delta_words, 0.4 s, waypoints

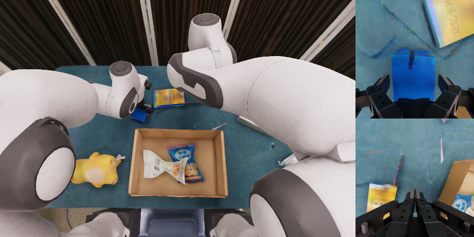R 84 692 377, 4 99 -11, 32 -11 -94, 1. L -176 829 356, 0 100 -1, 95 0 -32, 81. Camera 874, 0 93 36, 100 0 0

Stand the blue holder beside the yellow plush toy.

R right 0 close 1 L right 1 down 9 tipaway 0 close 60
